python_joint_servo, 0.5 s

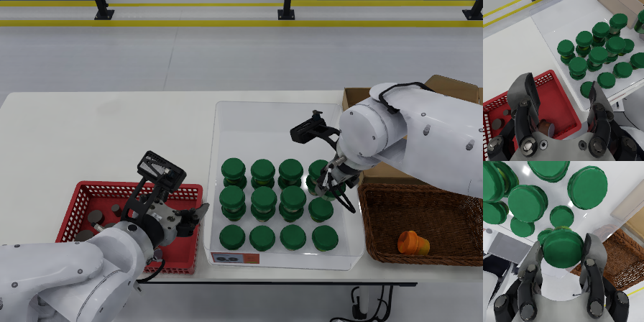R joints 12 -62 -23 -72 13 8 63, 530 -156 150, 14 10 -98, 56 -83 -1, 60. L joints -13 -32 36 -126 1 39 2, 461 129 220, 79 -39 -47, -49 -87 -10, 76. Camera 153 18 773, 57 2 -82, 1 -100 -2
right.servo_j([0.213, -1.076, -0.401, -1.265, 0.221, 0.137, 1.095])
right.gripper.move(0.060)
left.servo_j([-0.220, -0.558, 0.621, -2.198, 0.022, 0.675, 0.038])
left.gripper.move(0.076)

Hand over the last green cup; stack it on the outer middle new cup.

right.servo_j([0.176, -1.100, -0.411, -1.230, 0.210, 0.132, 1.065])
right.gripper.move(0.049)
left.servo_j([-0.231, -0.511, 0.624, -2.216, -0.013, 0.689, 0.011])
left.gripper.move(0.077)
